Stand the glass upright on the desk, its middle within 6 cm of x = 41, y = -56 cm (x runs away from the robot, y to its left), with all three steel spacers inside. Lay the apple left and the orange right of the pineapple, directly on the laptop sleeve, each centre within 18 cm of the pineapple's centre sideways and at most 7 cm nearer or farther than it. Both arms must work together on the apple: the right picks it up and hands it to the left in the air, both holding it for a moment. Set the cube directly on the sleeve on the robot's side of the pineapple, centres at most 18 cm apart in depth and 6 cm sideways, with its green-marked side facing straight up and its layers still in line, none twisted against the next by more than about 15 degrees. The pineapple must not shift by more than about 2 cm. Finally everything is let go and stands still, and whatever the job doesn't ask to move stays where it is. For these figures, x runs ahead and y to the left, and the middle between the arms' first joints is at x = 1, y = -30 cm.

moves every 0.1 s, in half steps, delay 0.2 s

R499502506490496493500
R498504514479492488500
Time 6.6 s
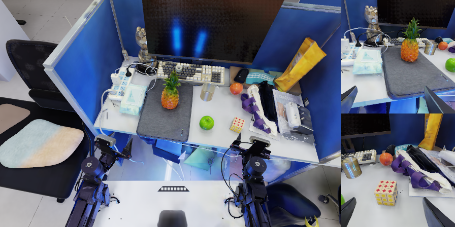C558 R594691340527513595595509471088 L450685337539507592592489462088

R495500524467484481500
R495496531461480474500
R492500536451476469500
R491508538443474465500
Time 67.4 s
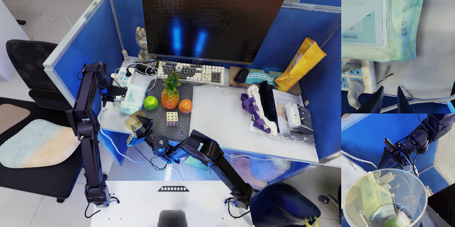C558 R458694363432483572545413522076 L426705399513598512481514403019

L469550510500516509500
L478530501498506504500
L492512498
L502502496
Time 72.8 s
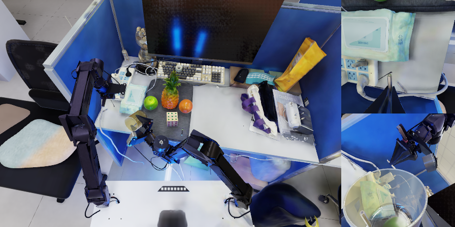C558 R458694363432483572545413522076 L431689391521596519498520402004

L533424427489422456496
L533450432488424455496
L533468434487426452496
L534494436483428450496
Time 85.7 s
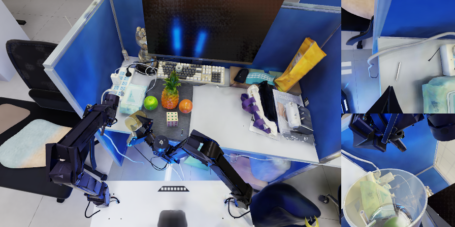C558 R458694363432483571545413522076 L419703368461584539522468592000

L501494507
L499494506
L498496504
hold
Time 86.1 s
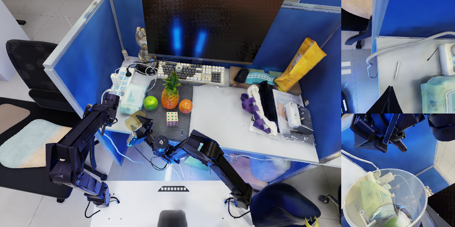C558 R458694363432483571545413522076 L420702368461583539522467592000

hold
hold
L503512512490506502519
L506524525479512503519
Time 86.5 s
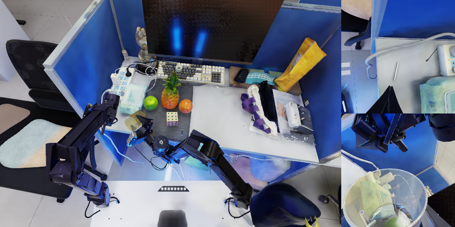C558 R458694363432483571545413522076 L420702369461583540523467592000

L509542533465522504512
L514552537457528502500
L514550533460526501500
L513542524464522501500
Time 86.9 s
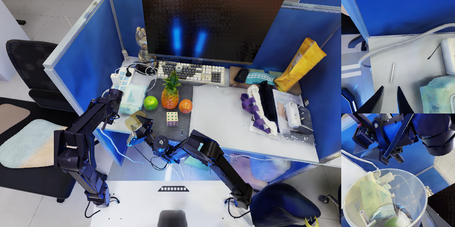C558 R458694363432483571545413522076 L421707375461587531531480593018

L507522508478514499500
L504508495488506497500
L502500492495502498500
L502502495
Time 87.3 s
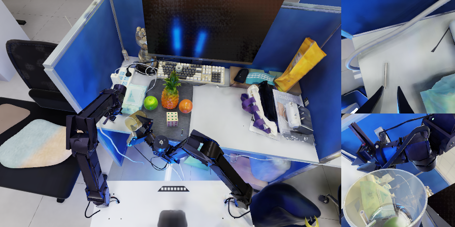C558 R458694363432483571545413522076 L422713380462590520542497591018

L503504493
L503504493
L502504495
L502502496
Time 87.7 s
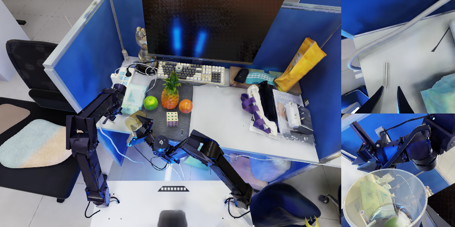C558 R458694363432483571545413522076 L422713380463591519542498591018

hold
hold
hold
hold
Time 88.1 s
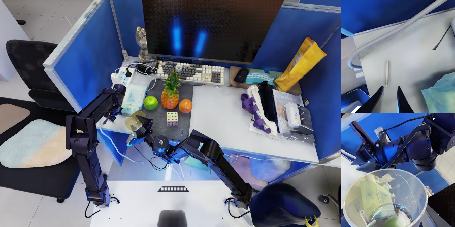C558 R458694363432483571545413522076 L423713380463591519542498591018

L492522498498504499500
L485544495496506498500
L483552499496506498500
L487550505
L492538507
L497528507
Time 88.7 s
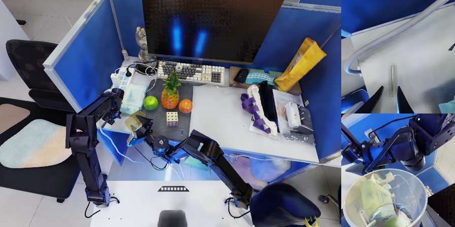C558 R458694363432483571545413522076 L420722378464592516545501590018

L498514508
L501504507
L500502504
L500502504
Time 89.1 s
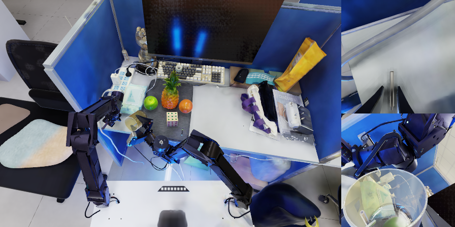C558 R458694363432483571545413522076 L419726378465592517545501589018

L500502504
L501502503
L501502503
hold
hold
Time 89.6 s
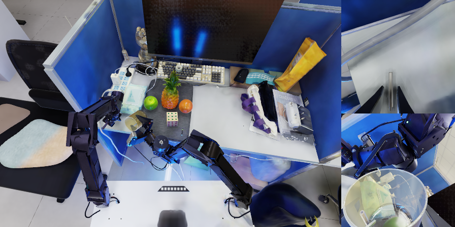C558 R458694363432483571545413522076 L419726379465592518545500589018

hold
L500502500500502500482
L500502500500502500482
L498502495497500501495
L499502493
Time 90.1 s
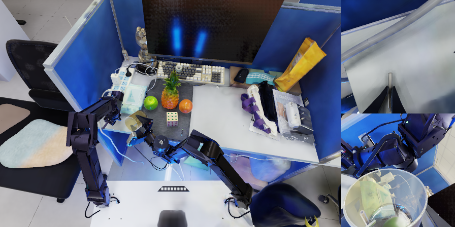C558 R458694363432483571545413522076 L419726380465592519546499589005

L499502493
L499502493
L498502495
L500502496
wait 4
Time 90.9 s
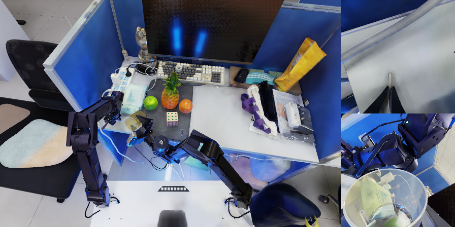C558 R458694363432483571545413522076 L419726379465592519546499589004

hold
L505480498
L510460498
L519434502
L529410513509500500496
L530414507511502496496
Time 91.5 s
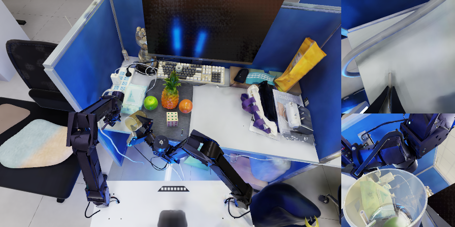C558 R458694363432483571545413522076 L420724376464592513546505589004

L526428496511502494496
L522432477517508481496
L521428463522514471496
L523422449529522460496
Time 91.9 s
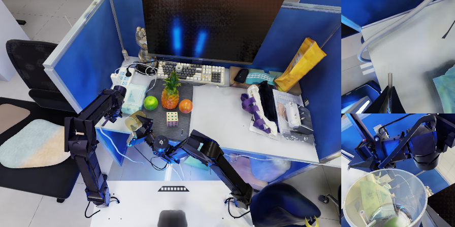C558 R458694363432483571545413522076 L425712373467593515547502588004

L526420444532526455496
L539426448537530453496
L549436454539534454496
L565450464541538457496
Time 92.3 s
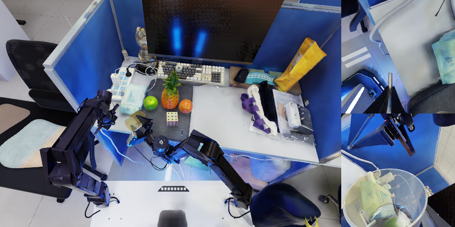C558 R458694363432483571545413522076 L429699359494595529554478581004

L573456474546538462496
L576462484544534465496
L570462492545532470496
L557466500539526476496
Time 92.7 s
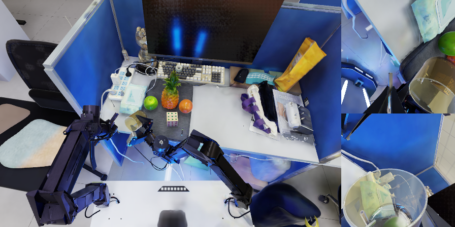C558 R458694363432483571545413522076 L440694348527585545558449563004

L548466502533522480496
L528468511525512489496
L513470515520506496496
L505472518516504499496
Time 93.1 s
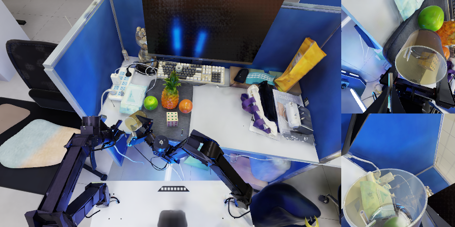C558 R458694363432483571545413522076 L449693344545573551557432547004

L503474517514502498496
L503474517514502498496
L504474515513502500496
L503480512509502500496
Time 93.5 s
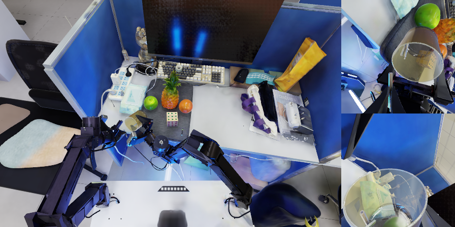C558 R458694363432483571545413522076 L450692344546571553557431544004

L503486508507502499496
L502492505
hold
hold
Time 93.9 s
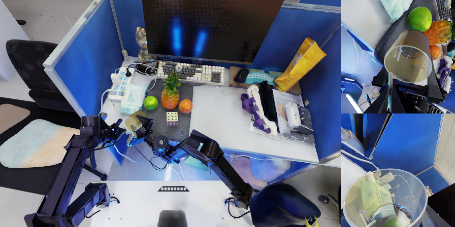C558 R458694363432483571545413522076 L450690346547569555556428541004

hold
L504506520
L511512538
L521520551
L525522555
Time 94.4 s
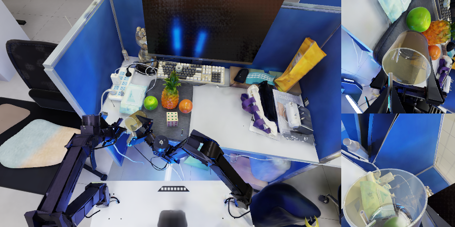C558 R458694363432483571545413522076 L451691348548568555557428540004

L524522553
L521520549
L510510531
L502502514
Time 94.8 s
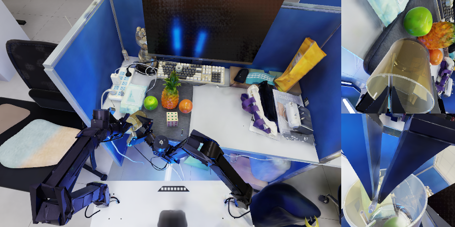C558 R458694363432483571545413522076 L456696357548569554557428540004

L498496505
L497498503
hold
hold
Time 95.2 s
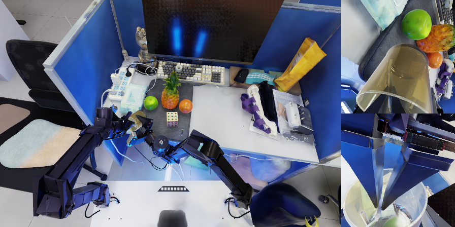C558 R458694363432483571545413522076 L458697360548568555557428540004

hold
hold
hold
hold
L500500500500500500514
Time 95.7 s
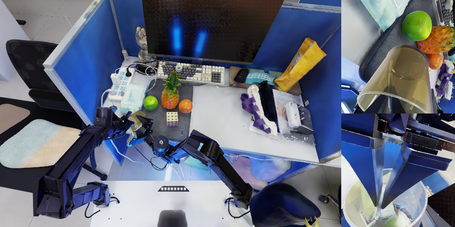C558 R458694363432483571545413522076 L457697360547568556557428540004

L500500500500500500510
L500500500500500500506
hold
hold
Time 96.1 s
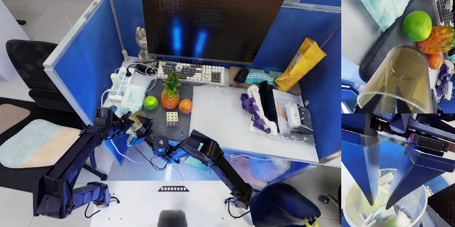C558 R458694363432483571545413522076 L457697360547568556557428540014

hold
L491492485
L482484472
L471476452
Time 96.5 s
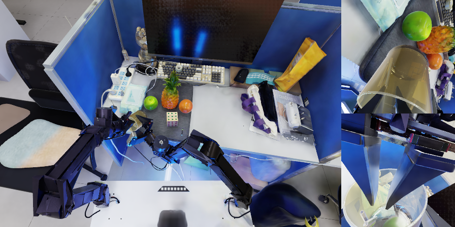C558 R458694363432483571545413522076 L457696360547568556557428540014

L467478437
L463478432494504499500
L460482433494504499500
R523492504495500502490 L451484444496504500500
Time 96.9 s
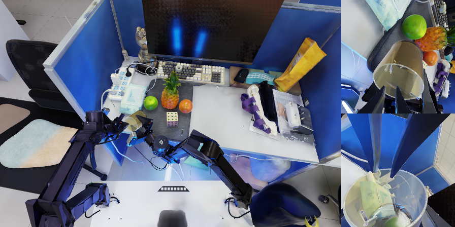C558 R458694363432483571545413522076 L451689352546567558556427540014

R543484507490502507490 L444486455497506501500
R572468511483502512490 L452492465497508501500
R593458514481502518490 L463494470498508499500
R609452517477502522490 L484498482499508497500
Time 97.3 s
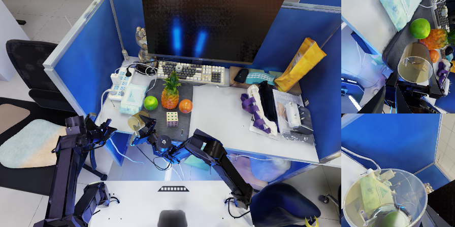C558 R463693363433486573546415526076 L439685343545568558556428541014

R618452516472502522490 L502500490499506497500
R619456515470502523490 L509500495500506496500
R620462515470502523490 L506500496
R623480514468500523490 L506500496
